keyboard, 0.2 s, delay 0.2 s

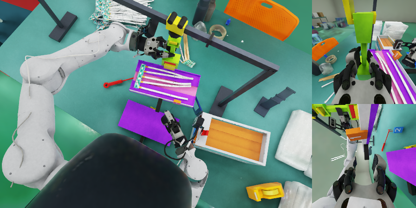R 45 761 142, -42 5 90, 0 100 -5, 49. L 69 659 378, 96 0 -27, -27 -1 -96, 15. Camera 982, 0 97 24, 100 0 0

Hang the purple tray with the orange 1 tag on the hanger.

L> a5 w3 q3 x15
